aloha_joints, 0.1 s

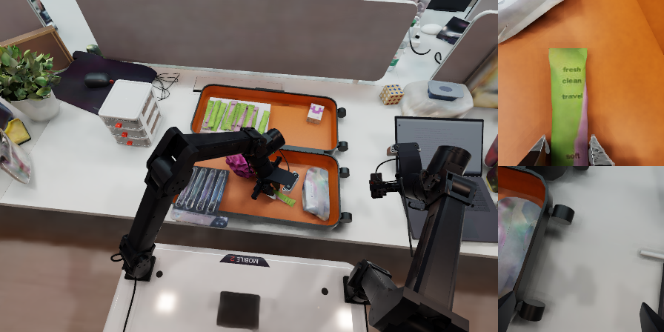R joints -24 59 59 -59 -19 -29, 252 -353 187, 56 10 -83, 17 -99 0, 88. L joints -45 125 94 -48 25 70, 271 -64 18, -22 -43 -87, -90 44 1, 25. Camera -139 -3 842, 52 4 -85, 10 -99 2
[-0.782, 2.181, 1.632, -0.837, 0.442, 1.218, 0.29, -0.419, 1.024, 1.031, -1.030, -0.338, -0.499, 1.00]

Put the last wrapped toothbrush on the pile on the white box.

[-0.783, 2.179, 1.654, -0.860, 0.434, 1.209, 0.00, -0.419, 1.024, 1.031, -1.030, -0.338, -0.499, 1.00]
